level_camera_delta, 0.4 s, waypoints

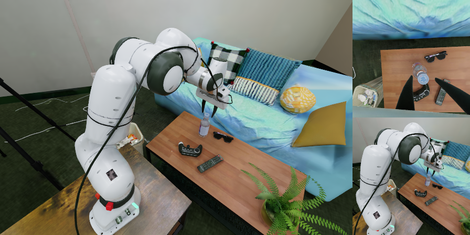R 209 667 718, -1 100 -1, 73 0 -68, 63. Camera 873, 1 70 71, 100 -2 0

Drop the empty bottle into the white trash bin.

R500515501502500499499
